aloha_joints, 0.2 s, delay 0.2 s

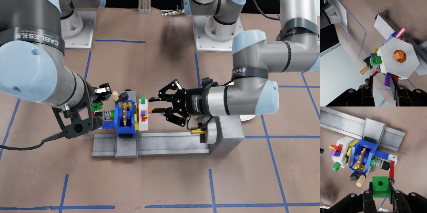R joints 98 -64 65 -72 -82 -12, 559 -126 257, -37 9 -92, 28 -94 -20, 29. L joints -88 -111 -96 -88 36 244, 536 39 211, -23 -82 -52, 65 27 -71, 32. Camera 869 17 792, -49 6 -87, 2 100 5
[-1.538, -1.941, -1.680, -1.542, 0.621, 4.261, 0.36, 1.712, -1.111, 1.140, -1.255, -1.438, -0.215, 0.33]

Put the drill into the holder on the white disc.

[-1.488, -1.873, -1.839, -1.423, 0.570, 4.063, 0.35, 1.809, -1.128, 1.147, -1.287, -1.570, -0.249, 0.00]
